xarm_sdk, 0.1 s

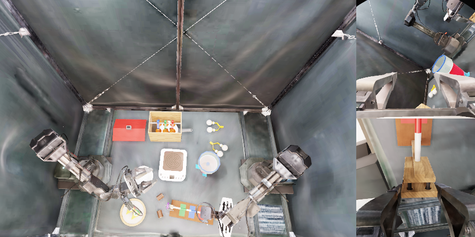R -217 -225 158, 0 -5 -100, 99 -17 1, 44. L -58 104 287, 30 -95 7, -46 -21 -86, 68. Camera -226 7 1233, 43 -1 -90, 2 -100 2
right.set_servo_cartesian([-216.9, -225.1, 157.9, 179.6, 2.7, 80.4])
right.set_gripper_position(541)
left.set_servo_cartesian([-57.9, 104.2, 287.3, -85.2, -30.0, -164.9])
left.set_gripper_position(840)

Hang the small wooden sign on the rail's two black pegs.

right.set_servo_cartesian([-216.0, -216.2, 157.0, 179.7, 2.5, 80.3])
right.set_gripper_position(373)
left.set_servo_cartesian([-57.7, 104.1, 287.4, -85.2, -30.0, -164.9])
left.set_gripper_position(850)
